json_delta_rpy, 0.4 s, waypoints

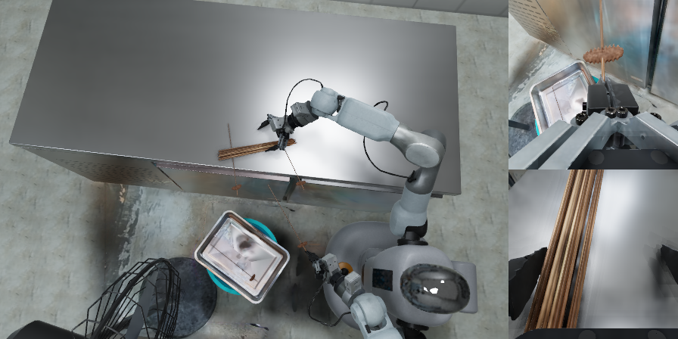R 587 -463 805, 69 33 -64, 43 -90 0, 92. L 376 -63 779, 60 -52 -61, -77 -57 -28, 1. Camera 560 -28 2072, 3 -24 -97, -99 -12 0

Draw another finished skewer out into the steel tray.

{"right": {"position": {"x": -0.2, "y": -0.2, "z": 0.0}, "rotation": {"roll": 0.0, "pitch": 0.1, "yaw": 0.0}}, "left": {"position": {"x": -20.4, "y": -6.4, "z": -37.4}, "rotation": {"roll": 0.1, "pitch": 2.4, "yaw": 9.1}, "grip": 0.00}}
